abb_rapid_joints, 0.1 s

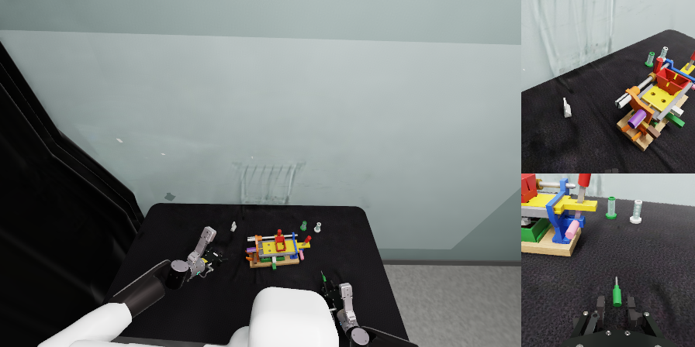R joints 19 69 -83 -109 51 -28 -38, 384 -241 48, 91 23 -34, 26 -97 2, 25. L joints -83 89 106 -123 -79 18 4, 432 233 179, 66 -43 -62, -54 -84 0, 0. Camera -79 65 1197, 70 2 -71, 5 -100 3
T_ROB_R: MoveAbsJ [18.7,68.6,-82.6,-108.7,51.1,-28.3,-38.1], vmax, fine, tool0;
T_ROB_R: g_MoveTo 25.2;
T_ROB_L: MoveAbsJ [-82.6,89.2,106.3,-122.7,-79.4,17.7,4.1], vmax, fine, tool0;
T_ROB_L: g_MoveTo 0.0;

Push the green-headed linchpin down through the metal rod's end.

T_ROB_R: MoveAbsJ [18.3,68.2,-82.9,-107.4,51.0,-29.2,-37.6], vmax, fine, tool0;
T_ROB_L: MoveAbsJ [-82.6,89.2,106.3,-122.6,-79.3,17.8,4.2], vmax, fine, tool0;
